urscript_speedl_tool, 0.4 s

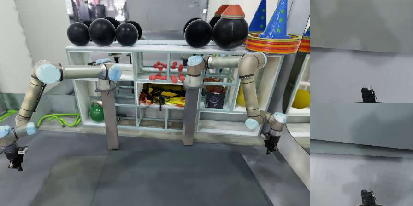R 839 956 1066, 1 100 -3, -10 3 99, 0. L -893 951 905, 0 100 -2, 10 -2 -100, 0. Camera 349, 0 45 89, 100 0 0

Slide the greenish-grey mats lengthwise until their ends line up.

speedl(in_tool([-0.054, 0.037, 0.279, 0.06, 0.00, 0.01]), a=5) # right
rq_move(255) # right
speedl(in_tool([-0.029, -0.071, 0.273, -0.04, 0.00, 0.01]), a=5) # left
rq_move(255) # left
